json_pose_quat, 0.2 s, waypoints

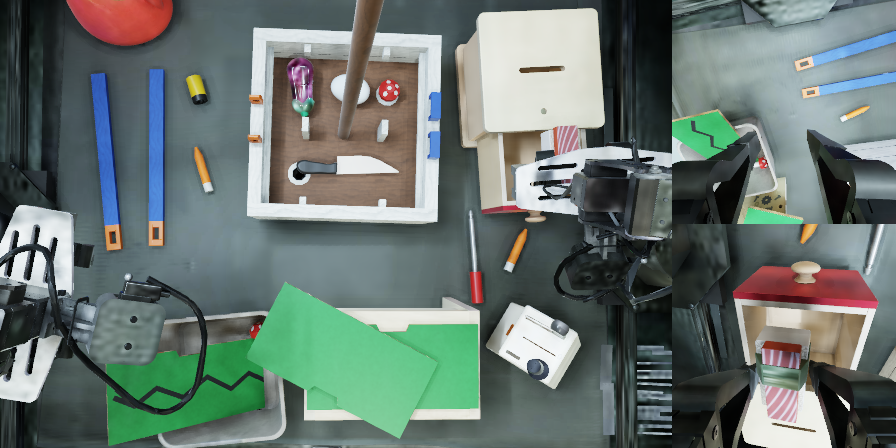R 92 -283 130, 27 -16 -95, -6 98 -18, 40. L -50 243 208, 0 0 -100, 98 -17 0, 42. Camera -2 3 701, 3 -3 -100, 0 -100 3
{"right": {"position": [0.092, -0.283, 0.130], "rotation": [0.136, -0.041, 0.986, -0.086], "gripper": 0.040}, "left": {"position": [-0.050, 0.243, 0.208], "rotation": [0.003, -0.766, -0.643, 0.000], "gripper": 0.042}}

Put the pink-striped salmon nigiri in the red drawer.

{"right": {"position": [0.093, -0.282, 0.109], "rotation": [0.138, -0.037, 0.986, -0.089], "gripper": 0.000}, "left": {"rotation": [0.003, -0.766, -0.642, 0.000]}}
